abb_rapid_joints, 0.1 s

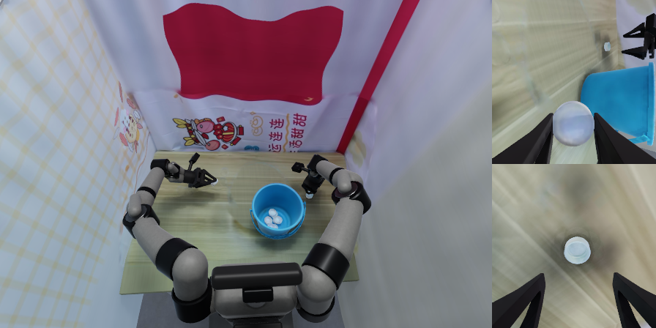R joints -81 30 -108 -58 62 36 -36, 464 -300 81, 0 -1 -100, 77 -64 1, 60. L joints -55 38 -57 -56 79 56 -53, 492 147 134, 6 -86 -51, -21 -51 84, 35. Camera -106 23 1179, 54 -2 -84, -5 -100 -1
T_ROB_R: MoveAbsJ [-81.1,30.4,-108.1,-57.6,61.9,35.9,-36.5], vmax, fine, tool0;
T_ROB_R: g_MoveTo 59.8;
T_ROB_L: MoveAbsJ [-55.5,37.7,-57.0,-56.4,79.5,55.9,-53.4], vmax, fine, tool0;
T_ROB_L: g_MoveTo 35.0;

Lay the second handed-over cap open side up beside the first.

T_ROB_R: g_MoveTo 60.6;
T_ROB_L: MoveAbsJ [-54.3,35.5,-53.5,-52.7,89.4,64.8,-63.4], vmax, fine, tool0;
T_ROB_L: g_MoveTo 20.1;
